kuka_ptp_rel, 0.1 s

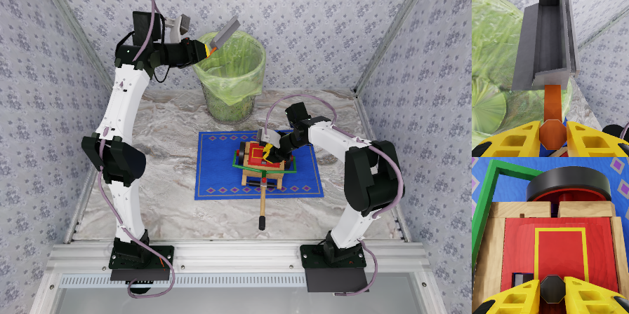R joints 16 103 69 -38 -35 -61, 339 -110 95, 9 61 -79, 99 -13 0, 17. L joints -10 124 141 -46 41 -23, 534 96 373, 53 -76 -38, -45 -63 63, 17. Camera -112 -2 853, 50 0 -87, 0 -100 -1

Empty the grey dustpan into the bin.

R: GRIP(0.0)
L: PTP_REL {A1 -0.16, A2 0.06, A3 0.17, A4 -0.22, A5 -0.55, A6 0.78}
L: GRIP(0.0)
